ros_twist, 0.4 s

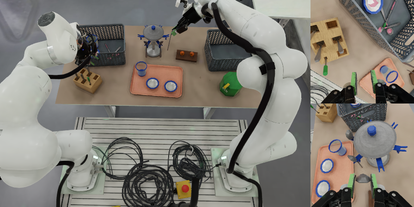R 634 -75 204, -9 68 -73, 95 -15 -26, 28. L 439 337 196, 23 -21 -95, 79 -53 31, 27. Camera -226 25 1047, 45 0 -89, 1 -100 1

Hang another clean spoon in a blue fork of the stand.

right_twist: {linear: {x: 0.081, y: -0.001, z: -0.068}, angular: {x: -0.42, y: -0.56, z: 0.45}}
right_gripper: {position: 0.000}
left_twist: {linear: {x: -0.006, y: 0.105, z: -0.079}, angular: {x: 0.54, y: 0.45, z: 0.30}}
left_gripper: {position: 0.026}
